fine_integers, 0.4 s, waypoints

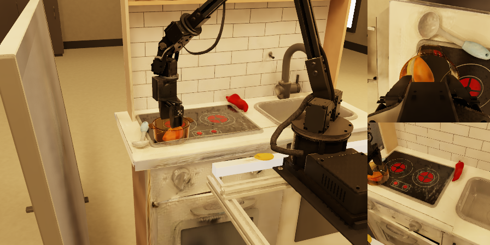R 254 198 124, 0 0 -100, 99 17 0, 44. Camera -479 381 442, 88 -26 -40, -28 -96 1
25392,19771,12394,20259,23969,-40,4389

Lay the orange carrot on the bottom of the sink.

25237,19422,11819,17527,26046,31,4365
